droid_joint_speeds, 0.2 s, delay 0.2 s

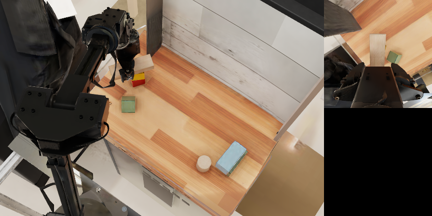R joints 28 15 15 1 60 61, 296 146 91, -1 -1 -100, -57 -82 2, 52. Camera 17 -154 870, 30 21 -93, 58 -81 0

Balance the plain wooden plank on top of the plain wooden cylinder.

[0.01, 0.07, 0.03, 0.01, -0.12, 0.01, 0.17]
